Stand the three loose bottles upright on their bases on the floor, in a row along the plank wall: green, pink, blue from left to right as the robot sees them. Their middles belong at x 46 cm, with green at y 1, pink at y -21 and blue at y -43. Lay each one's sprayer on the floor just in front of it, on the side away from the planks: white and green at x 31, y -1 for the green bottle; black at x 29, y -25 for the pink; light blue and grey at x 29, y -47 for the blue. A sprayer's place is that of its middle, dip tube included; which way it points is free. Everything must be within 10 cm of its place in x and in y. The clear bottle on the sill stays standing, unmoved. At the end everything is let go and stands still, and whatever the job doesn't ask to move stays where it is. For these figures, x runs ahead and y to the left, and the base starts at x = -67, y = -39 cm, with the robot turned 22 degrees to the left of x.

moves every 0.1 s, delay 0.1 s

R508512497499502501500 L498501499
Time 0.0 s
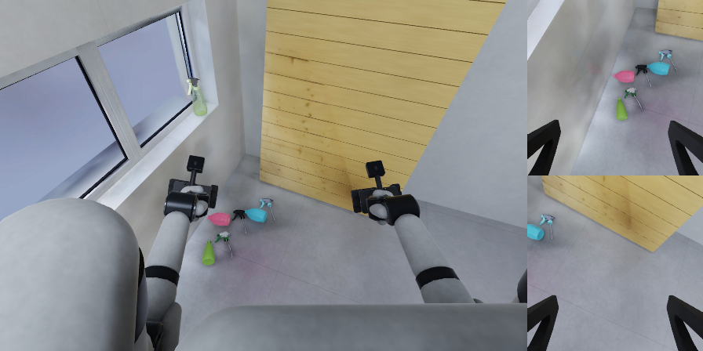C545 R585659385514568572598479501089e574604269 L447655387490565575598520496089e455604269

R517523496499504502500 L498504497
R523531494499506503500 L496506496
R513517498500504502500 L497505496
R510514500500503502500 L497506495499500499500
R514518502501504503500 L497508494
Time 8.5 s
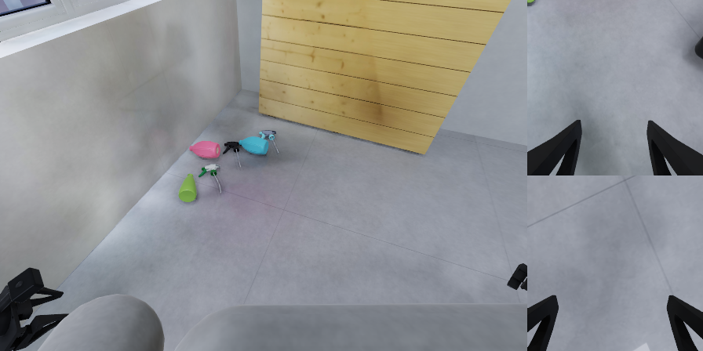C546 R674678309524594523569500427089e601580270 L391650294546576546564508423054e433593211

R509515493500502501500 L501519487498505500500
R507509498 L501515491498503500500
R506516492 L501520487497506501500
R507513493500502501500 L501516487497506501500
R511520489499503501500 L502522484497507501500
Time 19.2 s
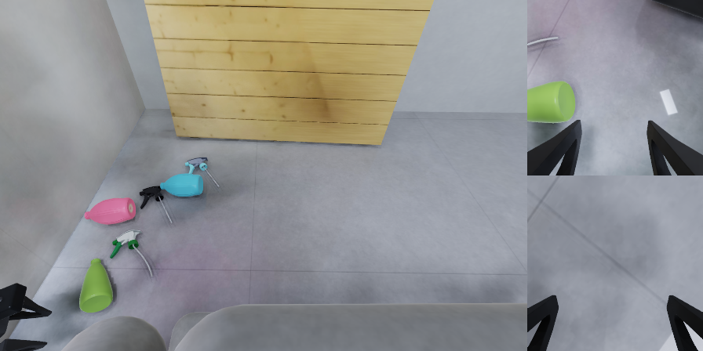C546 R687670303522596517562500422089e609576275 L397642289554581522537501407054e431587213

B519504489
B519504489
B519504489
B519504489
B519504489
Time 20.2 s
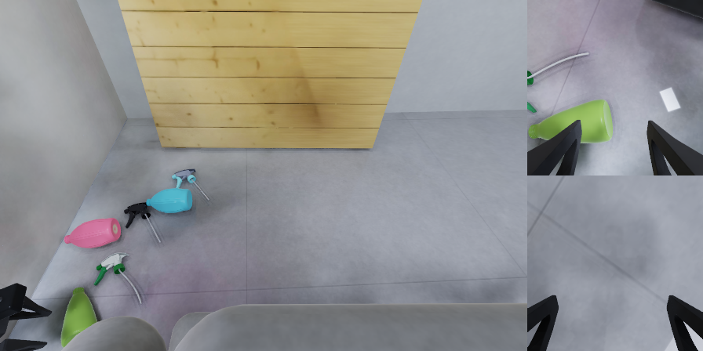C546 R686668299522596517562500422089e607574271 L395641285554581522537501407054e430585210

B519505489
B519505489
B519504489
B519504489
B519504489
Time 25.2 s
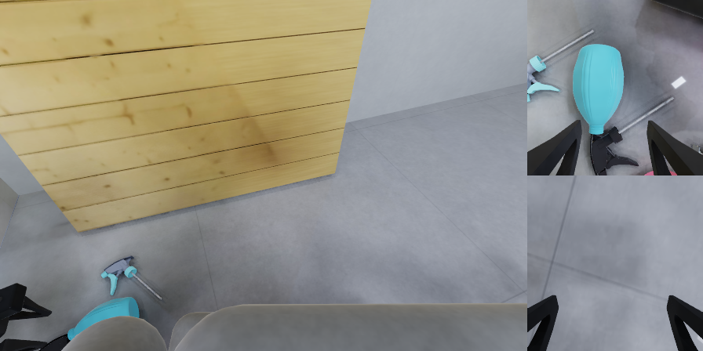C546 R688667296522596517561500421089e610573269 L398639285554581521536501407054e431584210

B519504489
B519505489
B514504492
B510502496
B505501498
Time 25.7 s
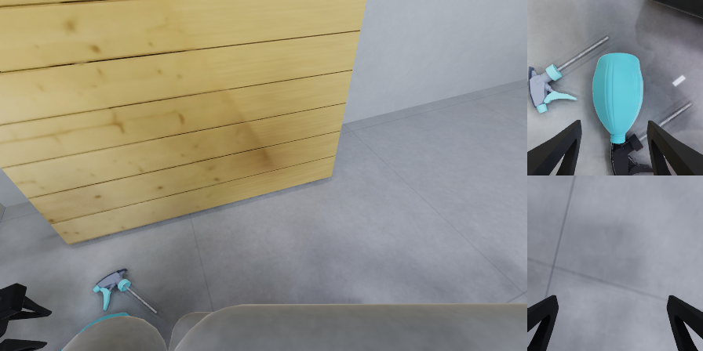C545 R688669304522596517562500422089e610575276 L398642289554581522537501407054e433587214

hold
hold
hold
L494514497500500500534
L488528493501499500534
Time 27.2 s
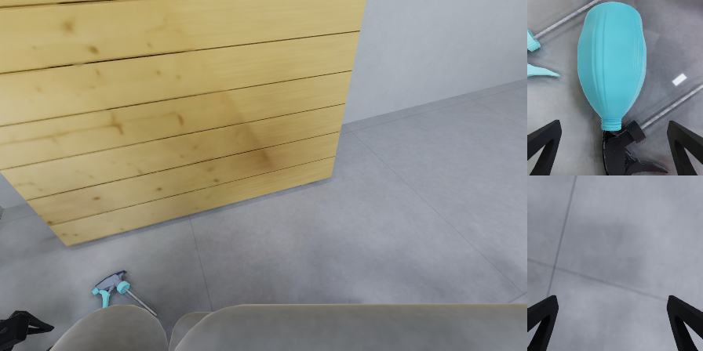C546 R685671299522596517562500422089e607577270 L389661278554581522538500407087e425588216

Re500494507 L497507501
Re500494507 L497507501
Re500494507 L497504502
Re500494507 L498501503e495497503
Re500494507 L498499504e495497502
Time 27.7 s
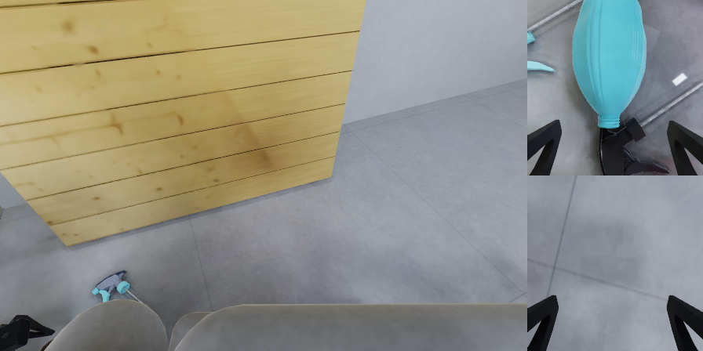C546 R685671299522596517562500422089e607577270 L388664277554581522538500407087e424588218

Re500494507 L499500502
Re500494507 L500502499
Re500494507 L501502499
Re500494507 L501502499
Re500494507 L501502499
Re500494507 L501502499
Re500494507 L501502499
Re500494507 L501502499
Re500494507 L501502499
Re500494507 L501502499
L509514501
L516526503
Re500494507 L521530504
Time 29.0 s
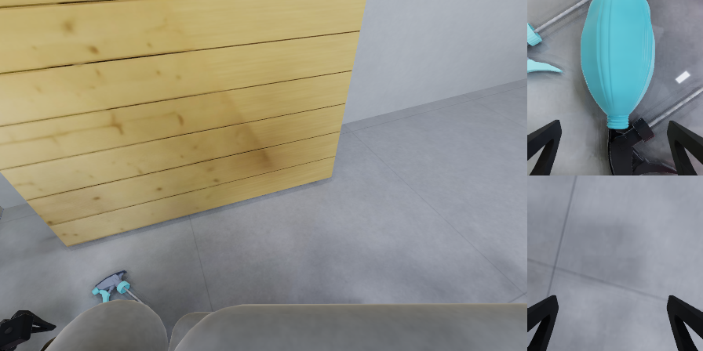C546 R685671299522596517562500422089e607577270 L389666279553582522537501407087e423588219

Re500494507 L518525508
Re500494507 L511517511
Re500494507 L508513510
Re500494507 L505509507
Re500494507 L504508505
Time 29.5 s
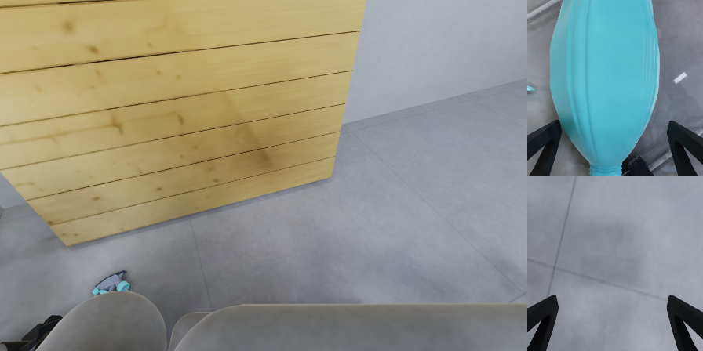C546 R685671299522596517562500422089e607577270 L396676280554582521537500407087e425591220

Re500494507 L503505504501500500494
Re500494507 L501502504501500500494
Re500494507 L499501503501500500488
Re500494507 L499501503500500500488
Re500494507 L500501503500500500488
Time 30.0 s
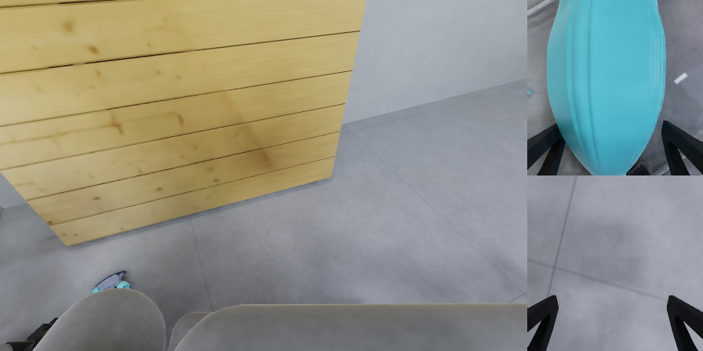C546 R685671299522596517562500422089e607577270 L397678280554582522537500407074e425591221

Re500494507 L500500503501500500488
Re500494507 L500500503501500500488
Re500494507 L500501503500500500488
Re500494507 L500501503500500500488
Re500494507 L500500503500500500494
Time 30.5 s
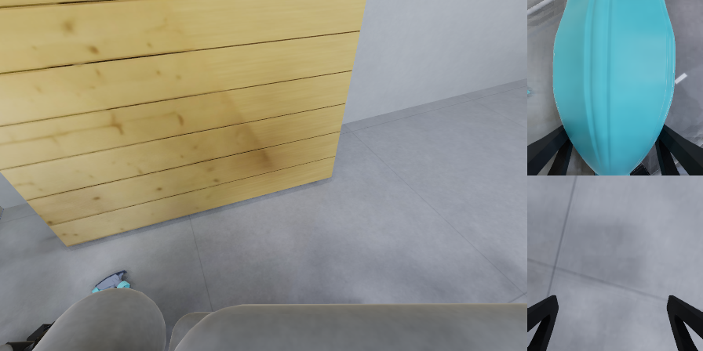C546 R685671299522596517562500422089e607577270 L397678280554582522537500407065e425591221

Re500494507 L500500503501500500494
Re500494507 L500487503501500500494
Re500494507 L500473502500500500504
Re500494507 L500467499
Re500494507 L502472492e510500478
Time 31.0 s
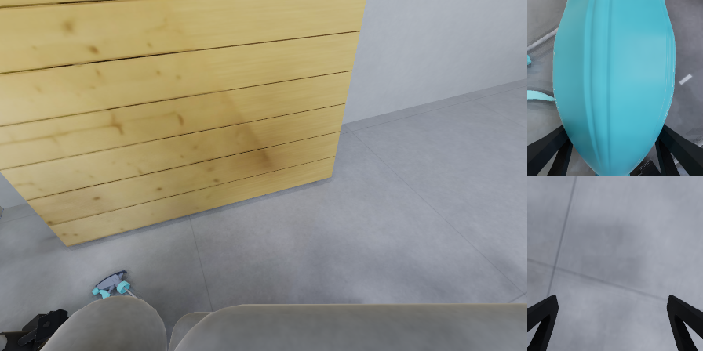C546 R685671299522596517562500422089e607577270 L397670284553581524537503407065e426591218

Re500494507 L503486491e509503487
Re500494507 L502497496
Re500494507 L503505495
Re500494507 L502505496
Re500494507 L501504496
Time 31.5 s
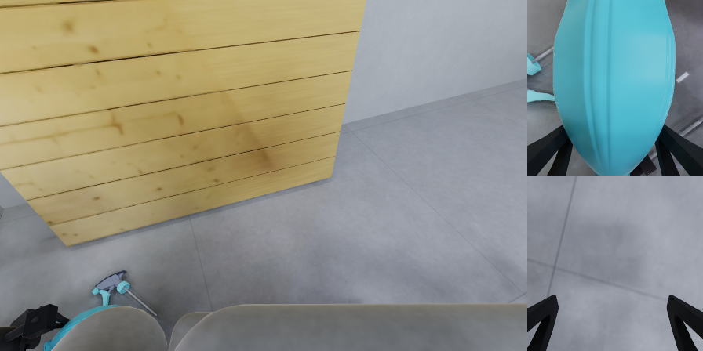C546 R685671299522596517562500422089e607577270 L397663283553582522536502407065e428590213

Re500494507 L501504496
Re500494507 L501504496
Re500494507 L501504496
Re500494507 L501504496
Re500494507 L501503497
Re500494507 L501502499
Re500494507
Re500494507
Re500494507
L510496511499498499500
L519491521498495499500
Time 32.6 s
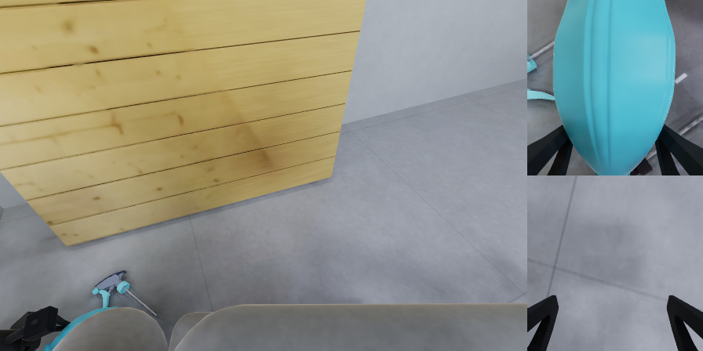C546 R685671299522596517562500422089e607577270 L398664282554582522538500407065e428590213

Re500494507 L524487528499496499500
Re500494507 L514491519500497500500
Re500494507 L515494517498498501500
Re500494507 L518493521497497501500e508509501
Re500494507 L524489527498498501500e508510503
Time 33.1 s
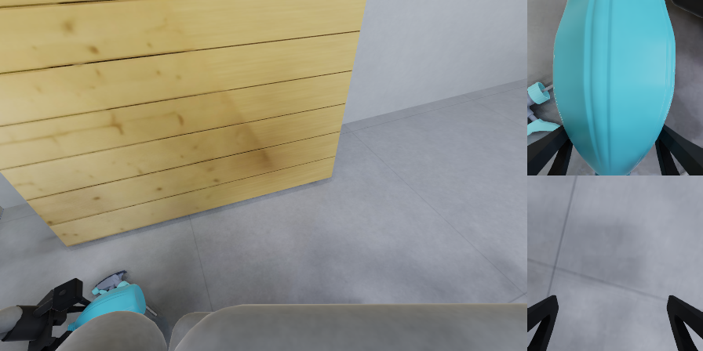C546 R685671299522596517562500422089e607577270 L408660292554581522544495410065e431591211

Re500494507 L516492521
Re500494507 L517490524500500502500
Re500494507 L520490527499500504500
Re500494507 L526489531499501504500
Re500494507 L517491524500501503500
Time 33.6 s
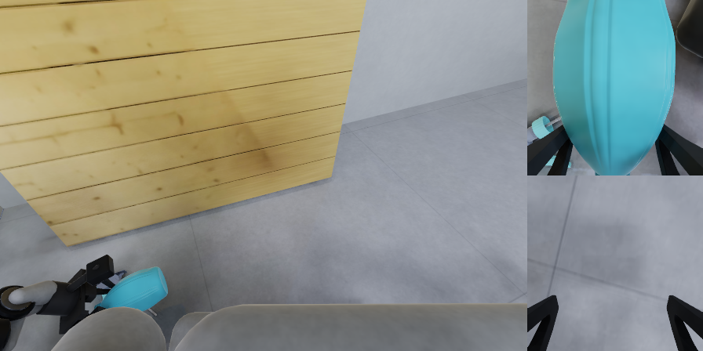C546 R685671299522596517562500422089e607577270 L419657301552583519546491412065e432593211

Re500494507 L515492523500502504500
Re500494507 L520492526499503506500
Re500494507 L527489531499505507500
Re500494507 L516489525501504506500
Re500494507 L515491524501505506500
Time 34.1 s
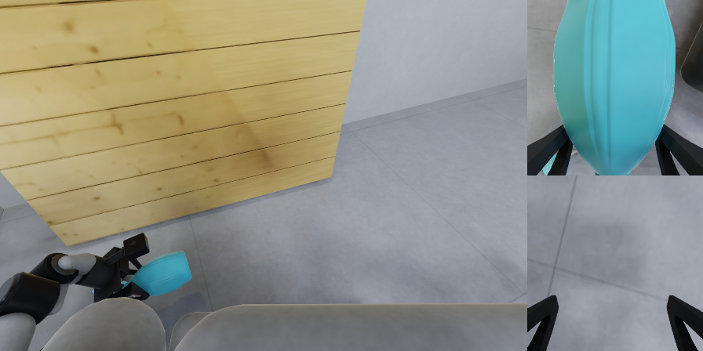C546 R685671299522596517562500422089e607577270 L431654311548586514544490411065e429593216

Re500494507 L520493525500506508500
Re500494507 L528490529501509509500
Re500494507 L516488525503506507500
Re500494507 L515491524503506508500e480487526
Re500494507 L520493526502508510500e477483534
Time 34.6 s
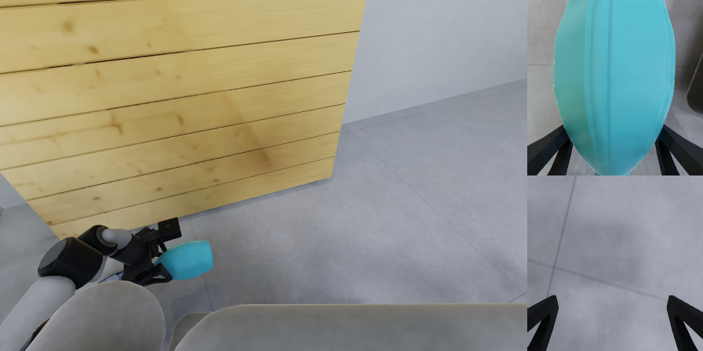C546 R685671299522596517562500422089e607577270 L442652319541591508536492407065e423591226

Re500494507 L526490528502512511500
Re500494507 L522487533505512512500
Re500494507 L521488534506512513500
Re500494507 L517489528505510510500
Re500494507 L515487531506510511500
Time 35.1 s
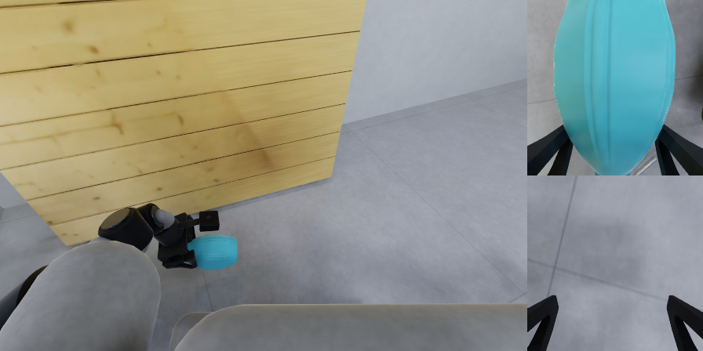C546 R685671298522596517562500422089e607577270 L457652328527596502519497402065e417584243

Re500494507 L517490533507512512500
Re500494507 L519490524505510508500
Re500494507 L517489527506510508500e506496528
Re500494507 L519492529507513512500e509495533
Re500494507 L526492529508515513500
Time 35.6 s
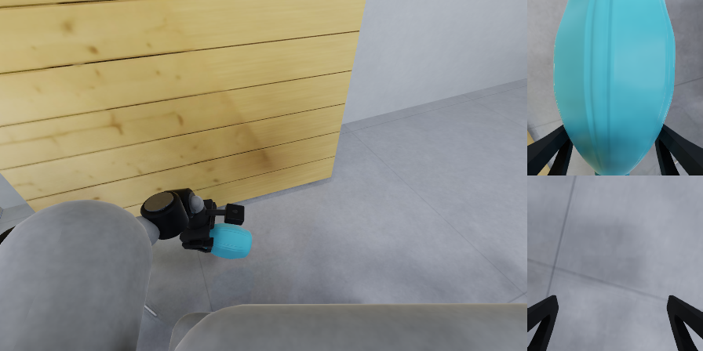C546 R685671299522596517562500422089e607577270 L465651337511599505501505400065e419583257

Re500494507 L526489533509515512500
Re500494507 L525490532509516512500
Re500494507 L525493528508516512500
Re500494507 L525494526508516512500e517495529
Re500494507 L524493527509515513500e517493529
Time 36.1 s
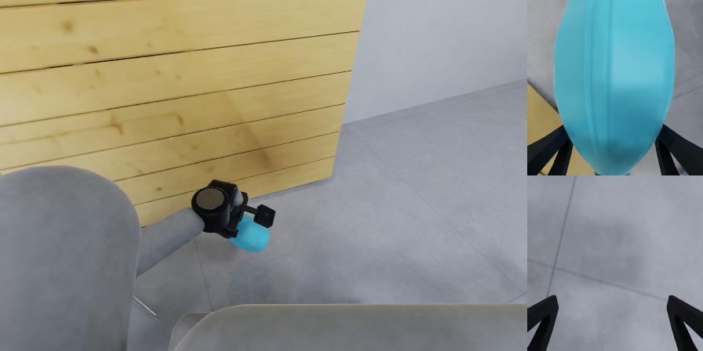C546 R685671299522596517562500422089e607577270 L478651347493599515473513405065e427584270

Re500494507 L523492528510515513500
Re500494507 L524491528510515512500
Re500494507 L524494524509515512500
Re500494507 L524495523509515513500
Re500494507 L524495522510515513500
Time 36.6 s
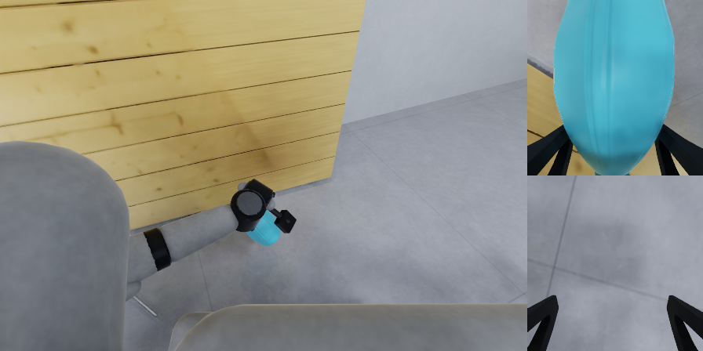C546 R685671299522596517562500422089e607577270 L490651357478592532447516417065e437583280

Re500494507 L524495522510515513500e521494520
Re500494507 L524496521510514513500e521493520
Re500494507 L524494522511514513500
Re500494507 L525493522512514513500
Re500494507 L525496519512514513500
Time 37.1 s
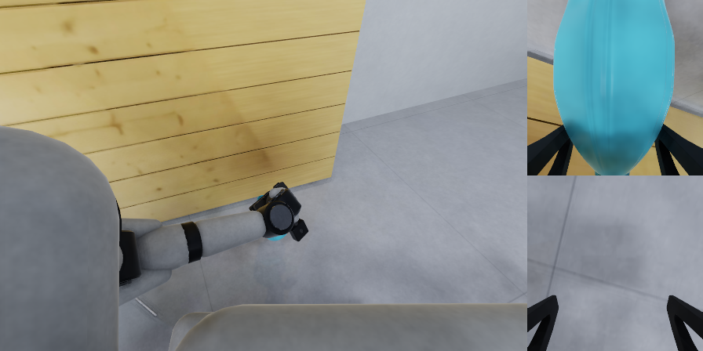C546 R685671299522596517562500422089e607577270 L501652364468580551427512433065e447582288

Re500494507 L525498517511514513500
Re500494507 L525498516511513513500
Re500494507 L526497517512513513500
Re500494507 L526498516512513513500
Re500494507 L520505513508510510500
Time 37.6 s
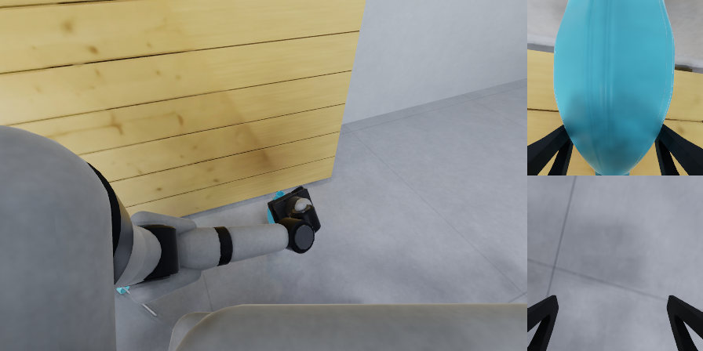C546 R685671298522596517562500422089e607577270 L512653370465561571412504452064e459584291

Re500494507 L514511508505507506500
Re500494507 L507513504503504503500
Re500494507 L503515500
Re500494507 L502511500e510500502
Re500494507 L502506502e509497504
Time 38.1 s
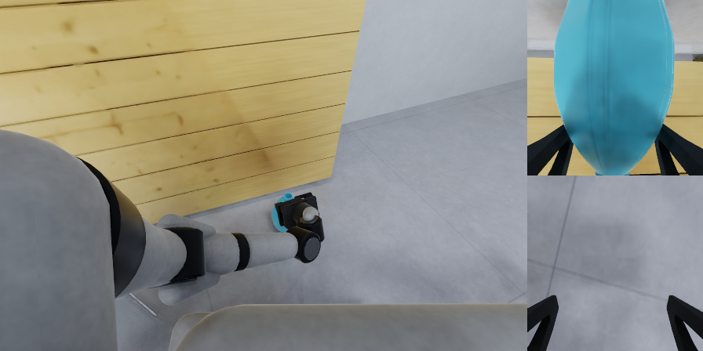C546 R685671298522596517562500422089e607577270 L516659372466553578408499460064e467586291

Re500494507 L502502502500501500525
Re500494507 L500499504500500500525
Re500494507 L499498504501501501517
Re500494507 L499498504
Re500494507 L499498504
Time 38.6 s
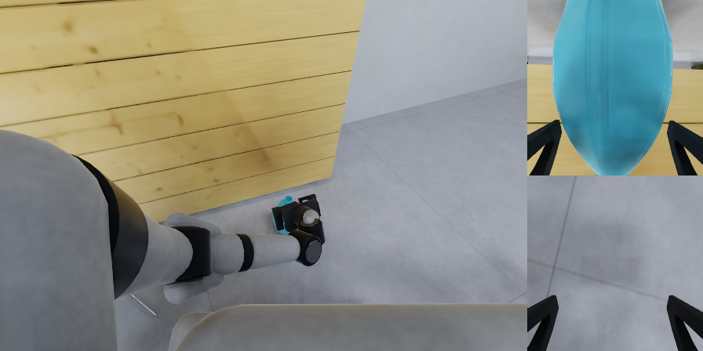C546 R685671298522596517562500422089e607577270 L516661371466554577408500460088e469585292

Re500494507 L499497504
Re500494507 L500497504
Re500494507 L501485501
Re500494507 L502473499
Re500494507 L502464499
Re500494507 L497465501
Re500494507 L495468499
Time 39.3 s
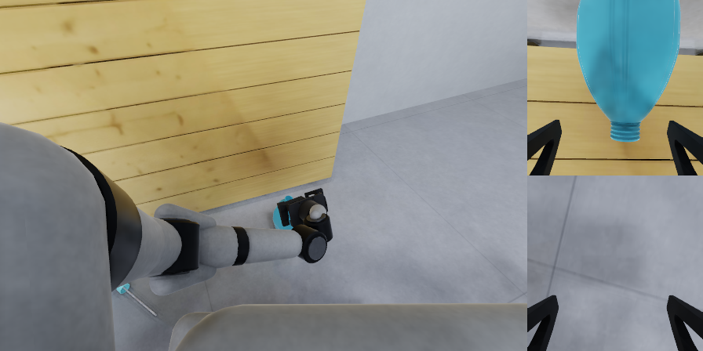C546 R685671298522596517562500422089e607577270 L520651369468554578408502461088e465582293

Re500494507 L497468497
Re500494507 L498479500
Re500494507 L497491504
Re500494507 L495500504
Re500494507 L495500503
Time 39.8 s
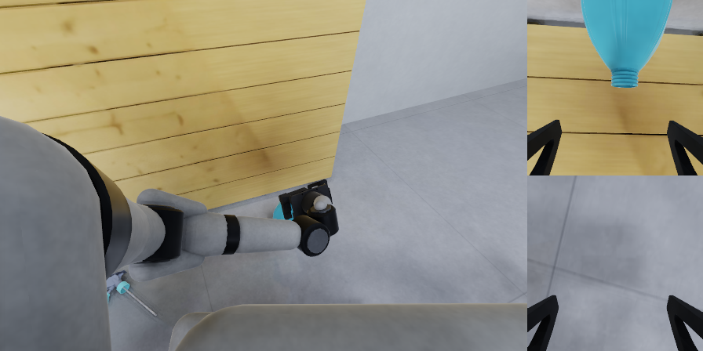C546 R685671298522596517562500422089e607577270 L520641368468554578408502461088e460577295

Re500494507 L496499503
Re500494507 L496499503
Re500494507 L497499503
Re500494507 L497499503
Re500494507 L498499503
Re500494507 L498499503
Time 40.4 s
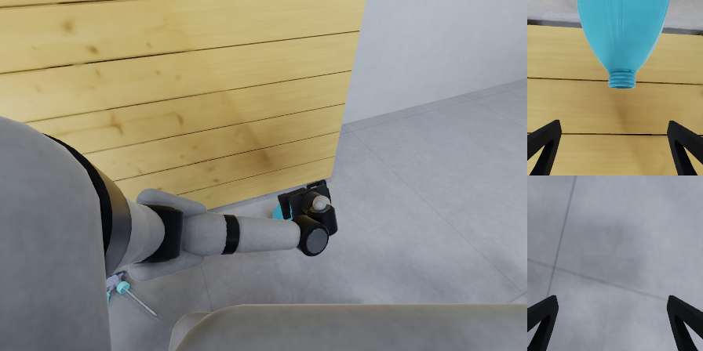C546 R685671298522596517562500422089e607577270 L520641368468553578408501461088e460577295

Re500494507 L498499503
Re500494507 L498499502
Re500494507 L498499503
Re500494507 L498499502
Re500494507 L498499502
Re500494507 L498499502
Re500494507
Re500494507
Re500494507
Re500494507
Re500494507
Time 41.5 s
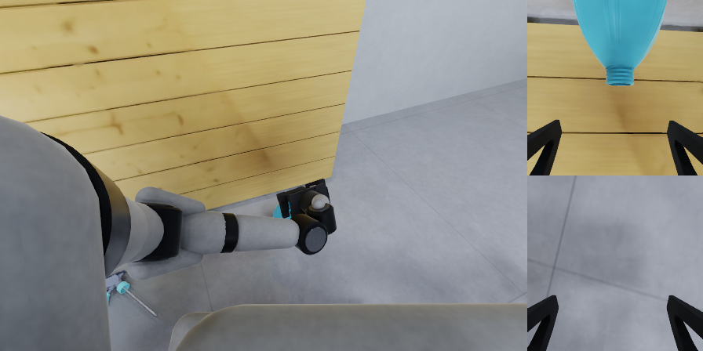C546 R685671298522596517562500422089e607577270 L519641368468553578408501461088e459576296

L486499496496499501500
L471497493491498503500
Re500494507 L460495493490498505500
Re500494507 L473497497494499504500
Re500494507 L475498496494499502494
Re500494507 L472499491491498502494
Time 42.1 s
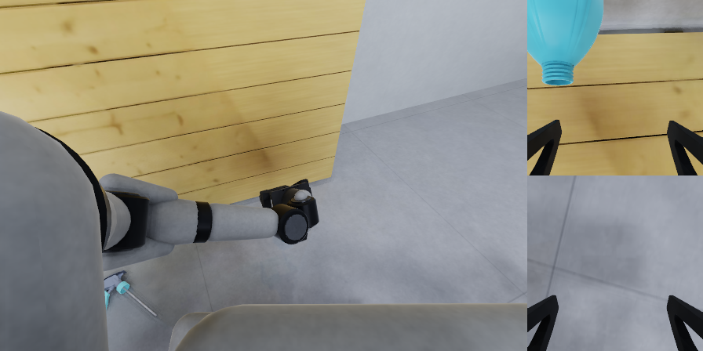C546 R685671299522596517562500422089e607577270 L507640365463561570409491460087e449570295

Re500494507 L464496491491498502488
Re500494507 L459498493491497502488
Re500494507 L460500490490497501488e477476495
Re500494507 L464500490491497501488e480476496
Re500494507 L479498496496499501488
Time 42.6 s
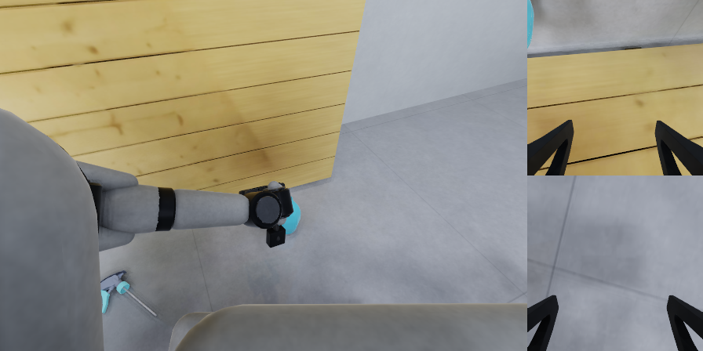C546 R685671298522596517562500422089e607577270 L490640360458571556411481458065e439561293

Re500494507 L479501493495499500488
Re500494507 L474504487491498498490
Re500494507 L467503486490497498494
Re500494507 L474501495495497500500
Re500494507 L477501494496497499500
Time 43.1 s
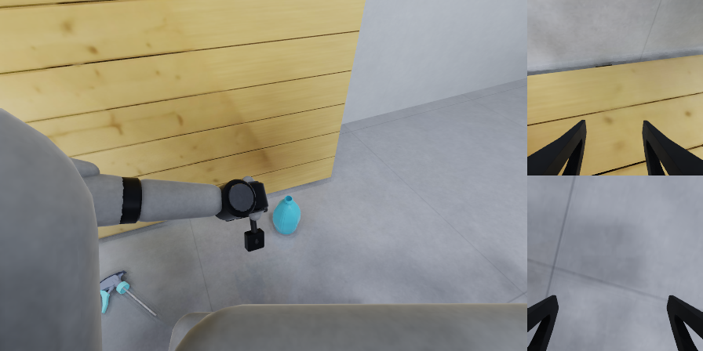C546 R685671299522596517562500422089e607577270 L476640354456578545413475458046e431554290

Re500494507 L477503488493497497500
Re500494507 L469504486492496497500
Re500494507 L475502493496497499500
Re500494507 L478503492496497498500e492489493
Re500494507 L477505488494496495500e490488491
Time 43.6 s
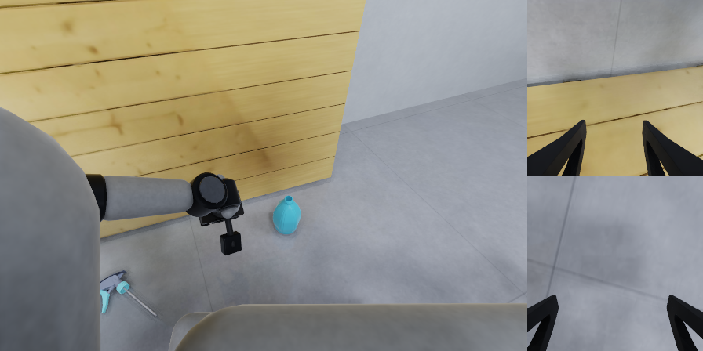C546 R685671299522596517562500422089e607577270 L463642349456583533415473455046e425548285

Re500494507 L469506485492495495500
Re500494507 L475505490495496498500
Re500494507 L478504492497496498500
Re500494507 L477507488495495495500
Re500494507 L469509484494493494500
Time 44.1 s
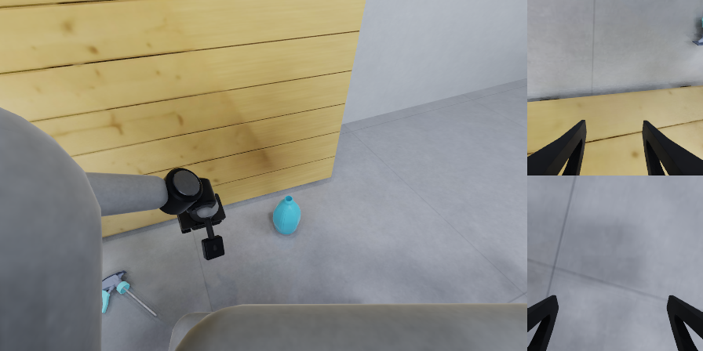C546 R685671298522596517562500422089e607577270 L453644343460589522416474453046e421544280

Re500494507 L476507490496495497500
Re500494507 L478509488496495497500
Re500494507 L478511485495494494500
Re500494507 L471513481495492492500
Re500494507 L476512484496494496500
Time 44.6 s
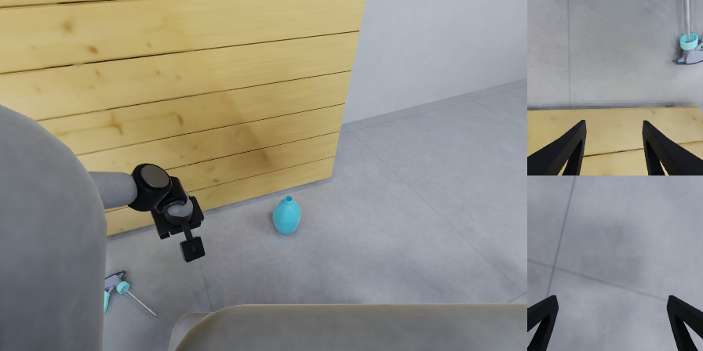C546 R685671298522596517562500422089e607577270 L441645338466593512419477446046e417540275

Re500494507 L478514483496494496500
Re500494507 L478516483496493493500
Re500494507 L473518480496491491500
Re500494507 L465520478497489493500
Re500494507 L469521478498489492500
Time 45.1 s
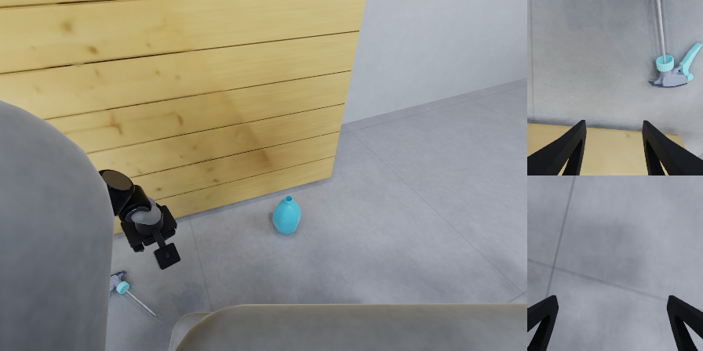C546 R685671299522596517562500422089e607577270 L427650331475597503424482437046e414539271

Re500494507 L474521479498491491500
Re500494507 L473522481498490491500
Re500494507 L474522483499490492500
Re500494507 L477522483500491493500
Re500494507 L488517485500494495500
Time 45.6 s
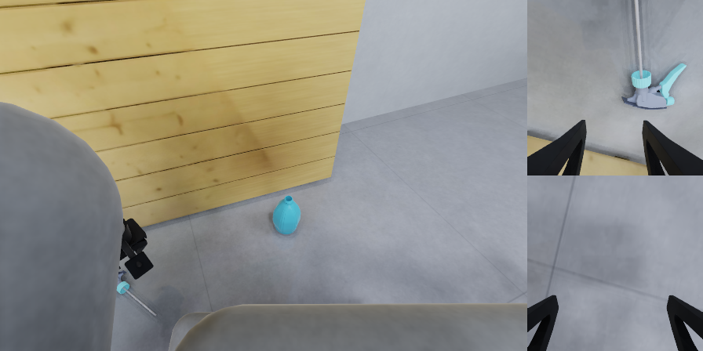C546 R685671299522596517562500422089e607577270 L413657325489599499434492425046e413541268

Re500494507 L491515489500495496500
Re500494507 L492514492500496495500
Re500494507 L489515492500496496500
Re500494507 L493515490500496497500
Re500494507 L498513492500497497500
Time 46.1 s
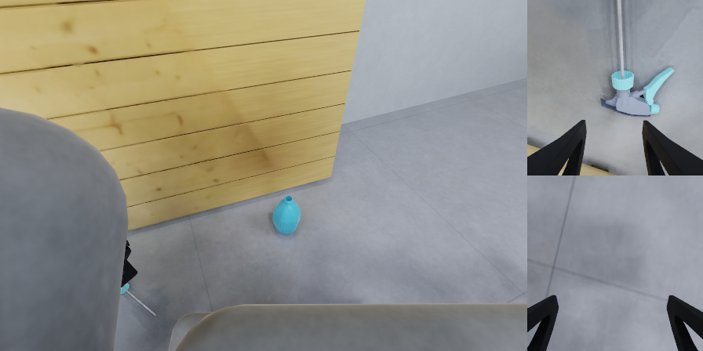C546 R685671299522596517562500422089e607577270 L406661321494600500440496420046e412543267

Re500494507 L499512494500497497500
Re500494507 L497511495500498497500
Re500494507 L499511494500498497500
Re500494507 L499512493500498497500
Re500494507 L500510494500498497500
